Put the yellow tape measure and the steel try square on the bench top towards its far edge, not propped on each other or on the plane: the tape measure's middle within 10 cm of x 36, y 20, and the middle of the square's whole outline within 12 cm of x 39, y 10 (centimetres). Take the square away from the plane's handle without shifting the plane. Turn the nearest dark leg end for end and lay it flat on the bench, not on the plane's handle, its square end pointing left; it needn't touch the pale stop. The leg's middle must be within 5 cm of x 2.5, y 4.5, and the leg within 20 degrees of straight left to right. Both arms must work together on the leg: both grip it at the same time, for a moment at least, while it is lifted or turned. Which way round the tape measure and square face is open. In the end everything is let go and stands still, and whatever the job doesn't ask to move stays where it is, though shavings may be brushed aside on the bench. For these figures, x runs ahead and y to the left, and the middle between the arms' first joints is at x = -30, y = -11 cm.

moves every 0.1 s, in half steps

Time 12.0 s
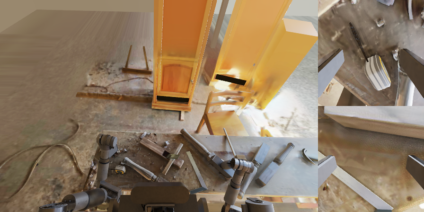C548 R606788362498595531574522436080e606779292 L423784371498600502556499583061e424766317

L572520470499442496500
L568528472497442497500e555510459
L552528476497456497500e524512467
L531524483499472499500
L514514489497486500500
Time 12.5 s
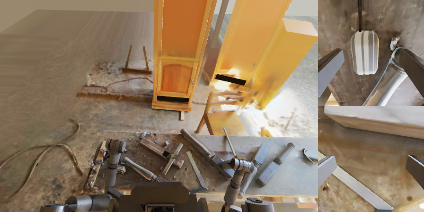C548 R606788362498595531574522436080e606779292 L435789366500600502518498598061e435768309

L507506493e497502497
L503502497e493502501
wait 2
L500502497
hold
L503508494
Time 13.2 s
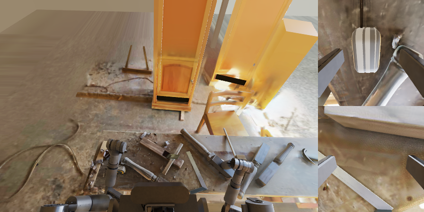C548 R606788362498595531574522436080e606779292 L436790365500600501517499598061e434769309

L506512489
L506516489e473516490
L504516490500502500500e462516493
L496516496
L497518497
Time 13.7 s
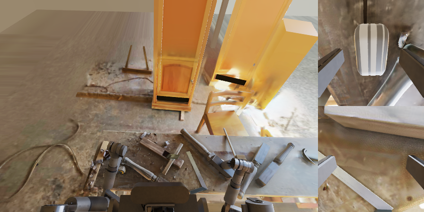C548 R606788362498595531574522436080e606779292 L437793364500600501518499598061e429771306

L499524499e466512494
L500530497e456516493
L493532499
L496532499
L499520499499500501460
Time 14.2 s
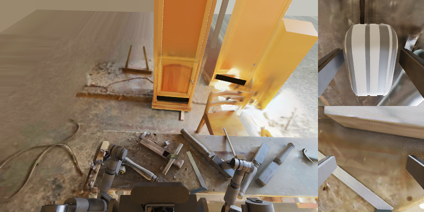C548 R606788362498595531574522436080e606779292 L437800364500600501518499598051e423774304

L499508496499500501460e480504503
L499500499500500500460e482502504
L497500500500500500465
L500500500500500500465
L500500500500500500465
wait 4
L500484500
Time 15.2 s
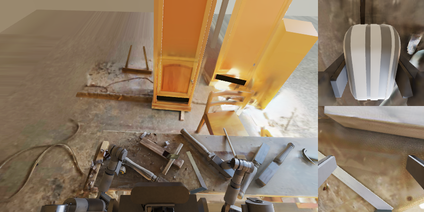C548 R606788362498595531574522436080e606779292 L437800363500600500518500598036e421774305

L500468500
L497436508
L497412514e494464568
L487426558503508500490e467454586
L466450599504516501490
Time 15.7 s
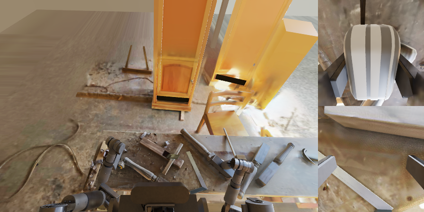C548 R606788362498595531574522436080e606779292 L435786370500600500523500597036e419766318

L456476615501514501490
L456490620501514501490
L455496619501514501490e426438573
L453496617501514501490e429430571
L448498617500514503490
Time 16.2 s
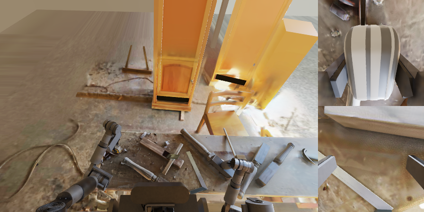C548 R606788362498595531574522436080e606779292 L425785400501600501538499593036e405751337

L452498616500514503490
L453494617500514503490
L455494616500514500490
L463520590500510500490
L472546565500506503490
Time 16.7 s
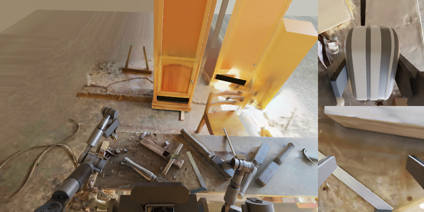C548 R606788362498595531574522436080e606779292 L415789427500600501549499587036e400730350

L486554531
L497546508
L501540499
L500534497
L500520500
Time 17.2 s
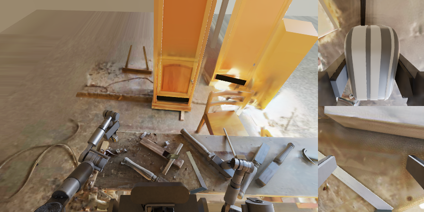C548 R606788362498595531574522436080e606779292 L414800430500600501549500587036e401728351

L500506500
hold
hold
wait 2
L501500499500500500521
L501500499501500499521
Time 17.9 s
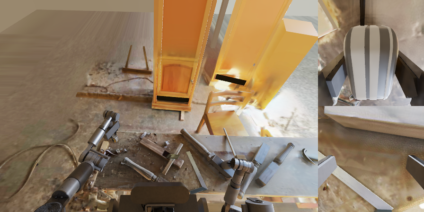C548 R606788362498595531574522436080e606779292 L414800430500600501550499587048e401728351

L500500500501500499516
hold
hold
hold
R489486503501490499500 L500482500
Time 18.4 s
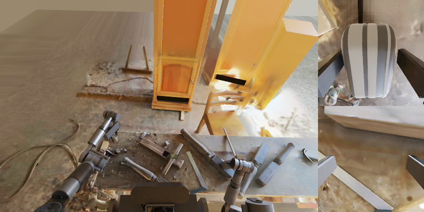C548 R606788362498595531575522437080e606778293 L415800430500600501550499587056e401729351

R480470506500478497500 L500466500
R462444513503460494500 L501434499
R449424520506446492500 L506408497
R441420523506440492500e525454593 L540428466500500497520
R434422524506438492500e521448595 L571458435497500494520
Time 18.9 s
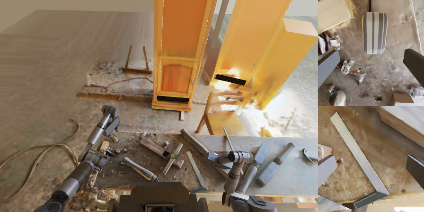C548 R593773365489595530595519476080e609771309 L419783424501600500549500587073e401729351

R428436524504436490500 L588490418497502492506
R419446524506436492500 L593500415497504492500
R408464521506436492500 L593508410494504492500
R404476520504436490500 L593506410496502490500
R395486517503436492500e483466545 L595504411497502492500
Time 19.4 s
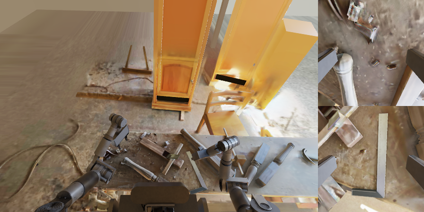C548 R569763370480595524593511535080e606761326 L442782402508600496550499587076e411745341

R393490517504436493500e486464545 L595504411496504493500e534544463
R397494518504436490500 L598504411494504492500e527536467
R394494518504436490500 L591504412496504493500
R394492515503440492500 L593504412497502492500
R398492514503440492500 L596504412496502490500
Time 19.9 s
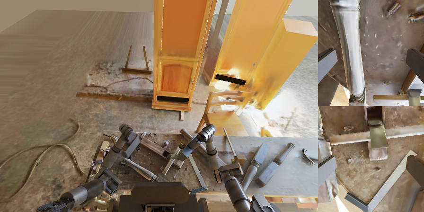C548 R542762374476596514558503581080e598752336 L466783380514599493551499586076e422755332

R424494511503454494500e469462531 L598504411494504492500e527524470
R448494507501470496500 L598504411494504492500e518518476
R476498504501486496500 L589504417497504494500
R490498501 L593504415496502493500
L598504411496502490500e534516469
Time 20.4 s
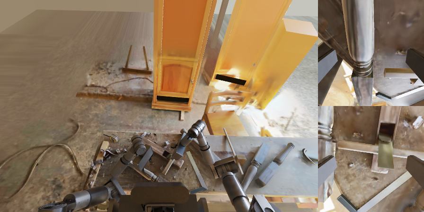C548 R533761375477597510541500591080e594747340 L491783358521597488552499586076e432760323

L596506412496502490500e523512475
L579520424499504496500
L574530429
L554528446e503506492
L535522465e486500508
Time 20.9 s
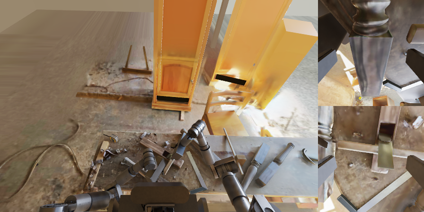C548 R533761375477597510541500591080e594747340 L510789340525596486553499585076e437763318

L508514492
L500504497
hold
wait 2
L501508499497500500500
L501516499
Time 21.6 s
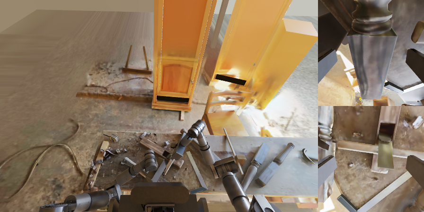C548 R533761375477597510541500591080e594747340 L511790339524596486553499585076e436762319

L500518500
L500518500e479500513
L499518499e475498514
L494520503
L499526501
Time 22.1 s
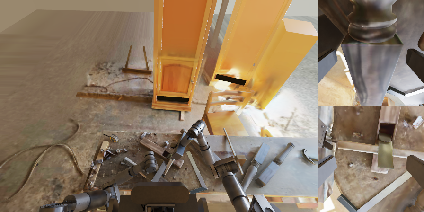C548 R533761375477597510541500591080e594747340 L511796339524596485553499585076e432763320

L500534500
L499534499
L496532499
L497518497499498499460
L499506499499498499460
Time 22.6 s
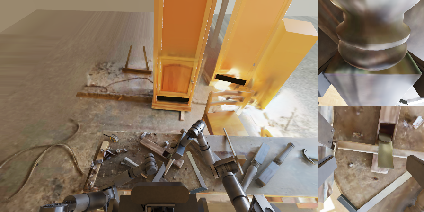C548 R533761375477597510541500591080e594747340 L511802339524596485553500585058e430765318

L500500500500500500460
L500500500499500501460
L500500500500500500460
L500500500500500500460
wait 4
L497488500501500501490
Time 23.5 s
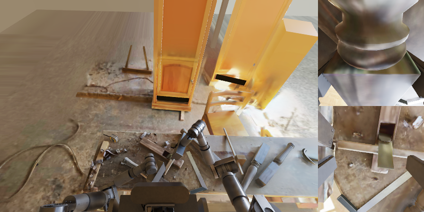C548 R533761375477597510541500591080e594747340 L510802339524596485553500585056e430765319

L494478503
L484464510504506504490
L477452514507510507490
L463458520507528504490
L452468520506546503490
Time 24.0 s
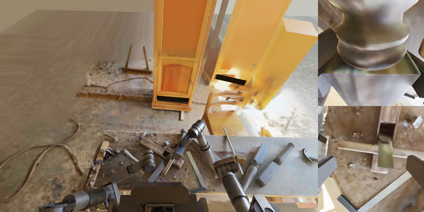C548 R533761375477597510541500591080e594747340 L504794341517597485566500575056e429760324

L439478524507550504490
L435484525507550504490
L434488524506550503490
L432488523506550503490
L432490517507550504490e465490516
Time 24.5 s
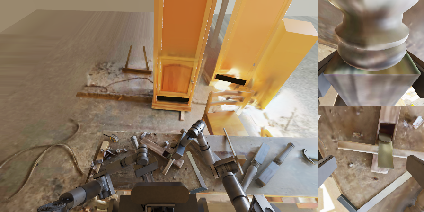C548 R533761375477597510541500591080e594747340 L487790346507598484593499535056e418755334

L435492514506550503490e469496508
L445494507501550501490
L445496507501550501490
L443496506500550500490
L443498503500550500490e466502500
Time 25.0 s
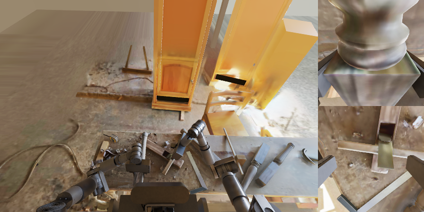C548 R533761375477597510541500591080e594747340 L474789347500599484600499492056e409752337

R487502496499492501500 L442500501503550500490e470508493
R472504491499484501500 L448500496500550500490
R451508484500472500500 L443500497500550500490
R435510480500462500500 L443498500501550501490
R428510479500458500500 L451500499501550501490e472504494
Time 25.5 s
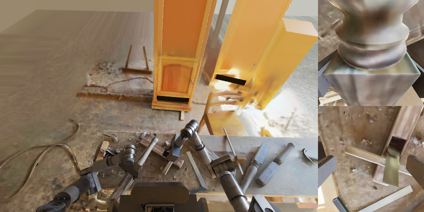C548 R521763372474597504519501598080e588745341 L457789346491599487582500442056e398751337

R426510480500458500500e446490497 L460500500500552500490e482508490
R425510479500458500500e442490496 L469500497499550499490
R422508473499456501500 L469500500500550500490
R425510476500458500500 L469500500501546501490
R428510479500460500500 L472498500501542501490e487508490
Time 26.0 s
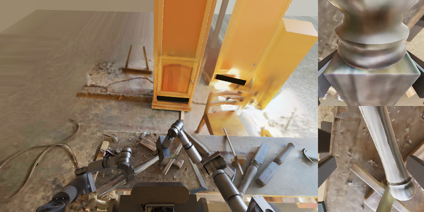C548 R502766367474596494479500598080e576742341 L449789346486599492546500411056e392750337

R443506483499468499500 L480498500501530501490e499518484
R459504487499478499500 L492500497500520497490
R479502493500488500500e475498491 L496500499499510499490
R494500497e486506492 Le501504496
hold
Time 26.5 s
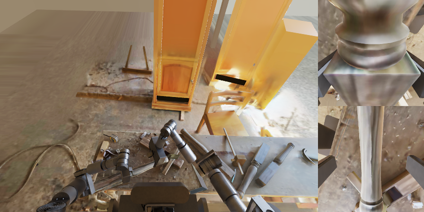C548 R495766365476597491465500594080e569739340 L447789346485599494535499406056e391752336

hold
hold
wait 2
R503516500
R504534501
R506562500
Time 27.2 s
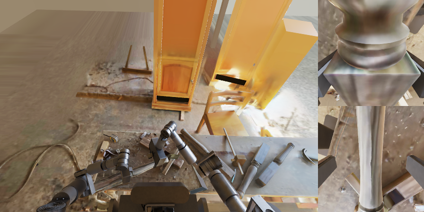C548 R495771365475596490465500594080e570742339 L447789346486599494535499406056e392752335

R504580499
R504570496
R503552497e501530476
R501526499500500500460e497518483
R499508496500500500460
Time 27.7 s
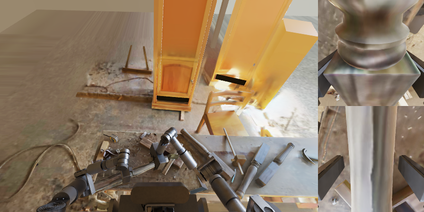C548 R496784365476597490465501594053e572749334 L447789346486599494535499406056e392752335

R499500499500500500460
R500500500500500500460
R500500500500500500460
R500500500500500500460
R500500500500500500460
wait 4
R506502486500508500490 L501502499500508500490
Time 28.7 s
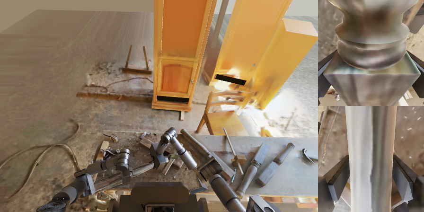C548 R496784365476597491465500594040e572749334 L447789346486599494535499406056e392752335

R511502472500516500490 L501504499500516500490
R517506446500528500490 L501506499501528499490
R518508428500538500490 L504506499503538500490e507512490
R513510417499542501490 L503506497501542501490e513518487
R510512414499542501490 L508510492499544499490
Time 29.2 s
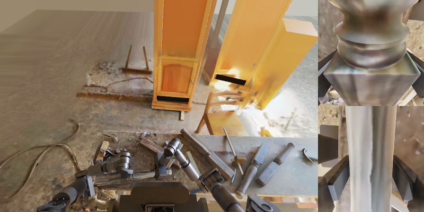C548 R500785348475597499496500600040e575761322 L448790346485599500504500400056e393754334

R504518431500532503490 L504512496499534501490
R500524449500522506490e518534462 L501514499500524506490e521526479
R501542473500510508490e538532470 L503526497500510508490e535540467
R504556493501502510490 L507536493499502510490
R506560497501500510490 L504536493500500511490
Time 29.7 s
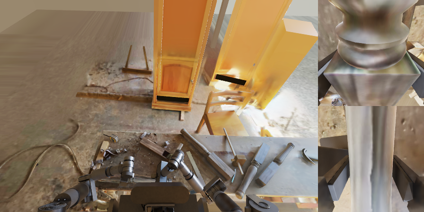C548 R500794341468595504511500599040e581770311 L448796346478598503489500401056e397759330

R506560497500500511490 L501534496500500511490e534536463
R504548496500500508490 L503530494500500508490
R504538496 L504524493
R501520499 L500514497
R501506499 L500504500e506508492
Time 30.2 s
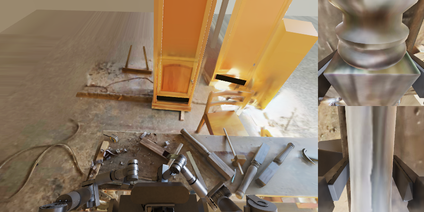C548 R500803340463593504511500599040e587775305 L448802345473596503489500401056e401764325

L500500500e507506493
hold
hold
hold
R500500500499500501523 L501500499500500500521
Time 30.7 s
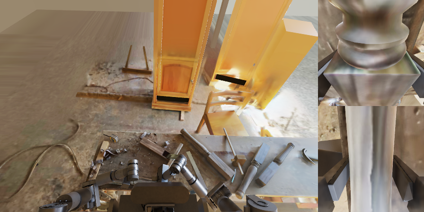C548 R500803340463593504511500599043e587775305 L448802345473596503489500401059e402765324

R500500500499500501523 L500500500500500500521
R500500500500500500517 L500500500500500500515
hold
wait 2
R500484500 L500486500
R500468503 L500472500499500499500
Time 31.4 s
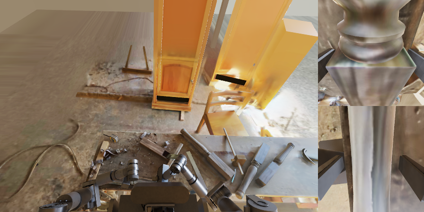C548 R501801340463593504511500599063e587774306 L448800345473596503489500401076e402764324

R501436507 L503444500499500493500
R506410511 L501420501500500492500e531490511
R545422523501518499492 L476420518501494487500e500484520
R583448530500534497492 L449428531500488483500
R609480533497540494500 L417452544501482484500
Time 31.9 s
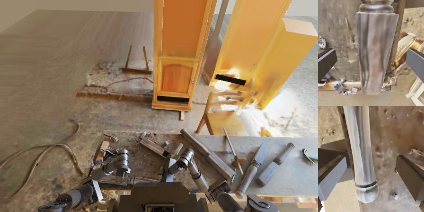C548 R513785344466594508527501596056e587771312 L441782349484599501494500400076e399760328

R617500533499542493500 L401474554503478486500e376464514
R620510530499544493500 L394484552500476486500e366462504
R622510526496544493500 L385482555501476487500
R623514524497544494500e578510482 L398484548503478489500
R623516521501546496500e583510473 L411486541503482489500e391458482
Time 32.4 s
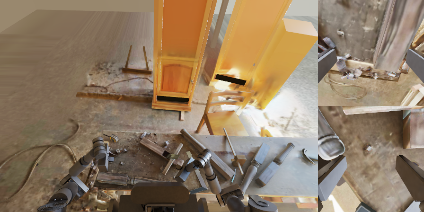C548 R544787351476595518563501578056e604774307 L417778361498600499512500401076e373753327

R626522516506550500500 L435492528501486493500e405454487
R624526509508554506500 L445492521501490499500
R624532503508554506500 L476496510
R623536499507554504500 L492498503
R600540490508542506500 Le473474504
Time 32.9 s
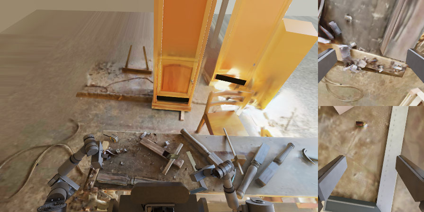C548 R571792354484593534590500543056e622778289 L409777365500600500518500402076e361748325

R576544483513532507500 Le469468506
R548548475517520506500 L490500501
R527552467517508506500
R514546469511502503500 L504502499
R511538475507502501500 Le479476504
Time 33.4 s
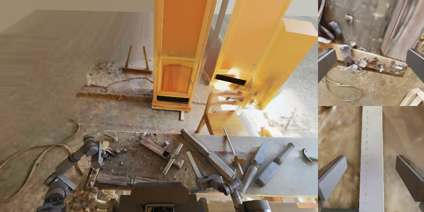C548 R583803351484584552596500529056e635777256 L410777365500600500517500401076e357744326

R504520487 Le479478504
R503510489 L494498500
hold
hold
hold
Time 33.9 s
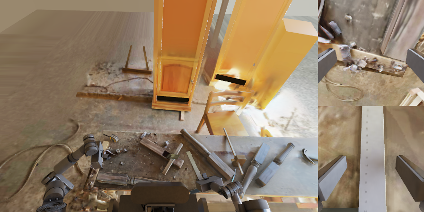C548 R583805349484584552596500529056e636776251 L409777365500600500517500402076e355742326

hold
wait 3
R501502501
R501504501
R500504503
R501504504
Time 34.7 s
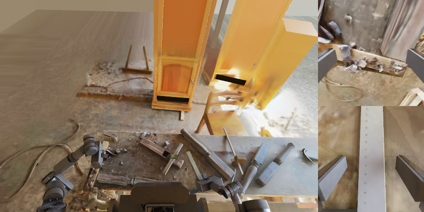C548 R583806350484584552596500528056e636776251 L409777365500600500517500402076e355742326

R503504503
hold
R500504500
R500504500e487504496
R500504500e487504496
